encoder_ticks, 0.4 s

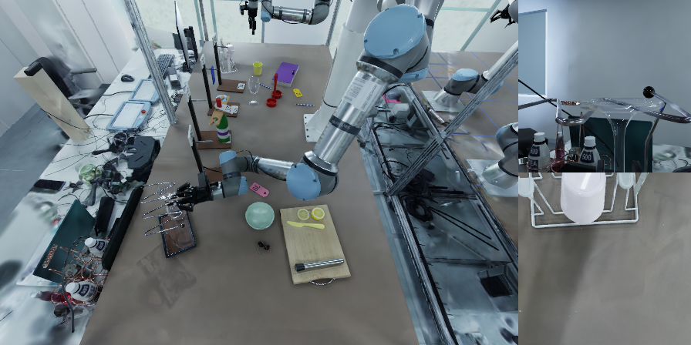R joints 93 -87 90 -91 132 -18, 518 -849 234, 5 -5 -100, 29 -96 6, 88. L joints -51 -118 -64 21 39 122, 770 670 182, 96 29 0, 29 -96 0, 27. Camera 403 1107 996, 1 -59 -80, -100 -4 2
3110,1053,3076,1008,3547,1845,88,1467,707,1320,2292,2496,3432,27

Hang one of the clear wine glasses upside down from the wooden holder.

3110,1053,3076,1008,3547,1845,88,1467,707,1319,2291,2497,3432,0
